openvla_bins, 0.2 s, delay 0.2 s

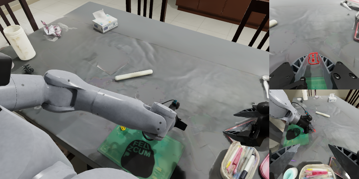R 307 107 549, -52 10 85, 68 -55 48, 82. L 163 126 755, 36 10 93, 82 44 -37, 29. Camera 714, 0 -65 -76

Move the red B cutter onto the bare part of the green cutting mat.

128 128 128 128 128 128 255 117 149 114 129 135 137 0
